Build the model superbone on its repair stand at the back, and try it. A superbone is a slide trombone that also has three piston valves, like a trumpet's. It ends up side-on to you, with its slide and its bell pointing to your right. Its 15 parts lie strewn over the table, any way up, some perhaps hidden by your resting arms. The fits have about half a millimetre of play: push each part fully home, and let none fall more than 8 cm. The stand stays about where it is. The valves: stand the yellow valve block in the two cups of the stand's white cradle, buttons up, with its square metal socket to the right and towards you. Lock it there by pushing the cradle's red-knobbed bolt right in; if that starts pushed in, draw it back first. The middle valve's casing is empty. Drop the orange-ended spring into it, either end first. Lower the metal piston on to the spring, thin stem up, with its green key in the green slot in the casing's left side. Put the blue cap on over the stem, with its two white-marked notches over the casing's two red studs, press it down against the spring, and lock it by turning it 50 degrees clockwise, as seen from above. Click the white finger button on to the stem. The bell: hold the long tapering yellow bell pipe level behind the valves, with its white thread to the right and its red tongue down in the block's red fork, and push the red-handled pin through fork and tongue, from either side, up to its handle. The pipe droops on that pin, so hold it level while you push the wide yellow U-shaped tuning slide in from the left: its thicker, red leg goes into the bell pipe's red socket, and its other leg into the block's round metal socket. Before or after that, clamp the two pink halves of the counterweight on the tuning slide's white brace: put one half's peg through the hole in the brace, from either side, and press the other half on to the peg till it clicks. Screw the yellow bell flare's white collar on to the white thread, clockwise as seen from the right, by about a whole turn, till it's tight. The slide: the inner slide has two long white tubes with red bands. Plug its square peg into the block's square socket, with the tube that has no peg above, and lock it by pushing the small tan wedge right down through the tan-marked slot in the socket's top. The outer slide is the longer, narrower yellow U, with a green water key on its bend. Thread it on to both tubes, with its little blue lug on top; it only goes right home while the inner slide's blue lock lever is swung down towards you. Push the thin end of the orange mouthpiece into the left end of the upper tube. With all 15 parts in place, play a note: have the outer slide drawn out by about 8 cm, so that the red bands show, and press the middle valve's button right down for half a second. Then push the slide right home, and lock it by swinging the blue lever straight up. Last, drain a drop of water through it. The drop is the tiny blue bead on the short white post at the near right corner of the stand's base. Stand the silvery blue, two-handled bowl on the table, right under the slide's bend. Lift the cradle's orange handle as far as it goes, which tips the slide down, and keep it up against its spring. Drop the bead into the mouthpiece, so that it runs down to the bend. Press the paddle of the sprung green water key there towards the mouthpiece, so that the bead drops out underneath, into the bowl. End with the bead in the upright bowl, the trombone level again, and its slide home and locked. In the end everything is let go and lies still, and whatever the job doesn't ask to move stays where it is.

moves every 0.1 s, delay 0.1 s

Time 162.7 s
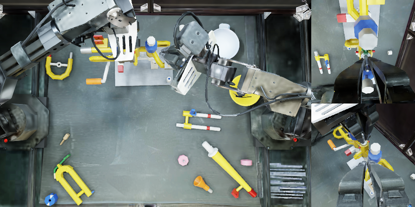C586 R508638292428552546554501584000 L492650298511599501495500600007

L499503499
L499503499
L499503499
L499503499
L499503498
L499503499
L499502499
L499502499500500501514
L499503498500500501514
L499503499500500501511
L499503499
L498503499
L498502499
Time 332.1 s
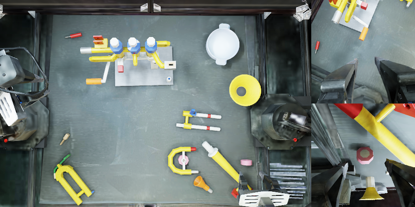C586 R587701203497589546400500494062 L430643275550582527548499413028

L489501512501495503500
L491501513500495503500
L493501511500496503500
L495500510500496502500
L497500509500497502500
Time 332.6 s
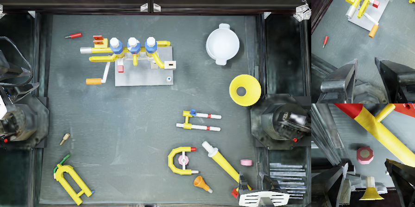C586 R587701203497589546400500494062 L424642278548582532555500416028

L498499509501498502500
L498499509501498502500
L499499507
L499500507500498502500
L501501506
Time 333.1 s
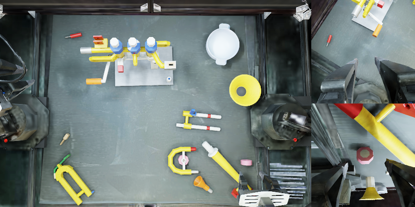C586 R587701203497589546400500494062 L422641280548581534557501418028

L503501506
L504501505
L504501504
L504502505
L504502505
L504502504
L504502505
L504502505
L504502505
L504502505
L504502505
L504502505
L504502505
L504502505
L504502505
L504502505
L504502505
L504502505
L504502505
L504502505
L504502505
L504502505
L504502505
L504502505
L503502504
